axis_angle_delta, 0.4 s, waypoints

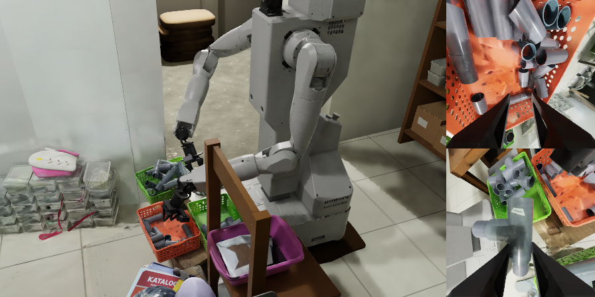R 401 -54 200, -17 57 -80, 91 -23 -36, 38. L 592 100 102, 45 -5 -89, 87 25 43, 38. Base. Camera 792 1455 1411, -27 -78 -56, -95 32 0

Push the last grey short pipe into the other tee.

right gripper: 0.0
left position: 1.0 -0.6 -1.1; rotation: 0.16 0.41 0.90 1.8; gripper: 3.9
base: 0.0 0.0 0.0
